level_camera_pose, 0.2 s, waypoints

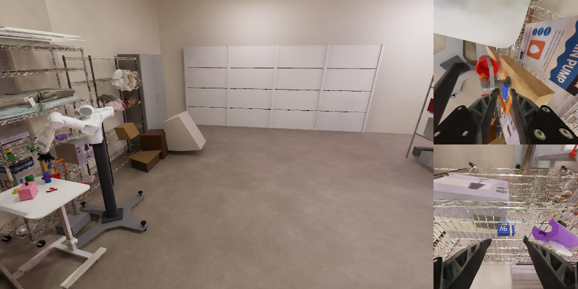R -1716 786 2571, -52 85 5, -15 -3 -99, 65. L -1626 928 1973, -32 87 38, -93 -36 4, 26. Camera 1026, 0 35 94, 100 0 0
R071697893448585505485497401065 L094732743468587538407464504026

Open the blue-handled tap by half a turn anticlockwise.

R071697893449586506485498401066 L092740747468587538407464504026
